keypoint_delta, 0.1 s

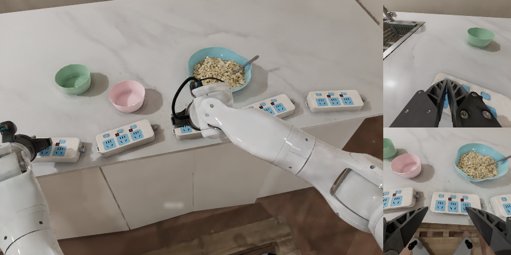R 8 684 528, -15 82 56, 96 0 27, 75. L -461 741 481, -24 65 72, 94 -1 33, 0. Camera 791, 0 81 58, 100 0 0

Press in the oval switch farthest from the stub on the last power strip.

R500500500496500499504500501 L499505506501501500501501500
